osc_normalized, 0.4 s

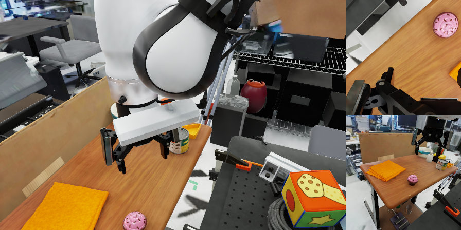R 474 103 128, -3 0 -100, 62 78 -2, 89. Camera 254 422 507, 36 -76 -55, -90 -43 0

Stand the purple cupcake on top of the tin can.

[-0.064, 0.190, -0.084, -0.005, 0.000, -0.004, -1.00]
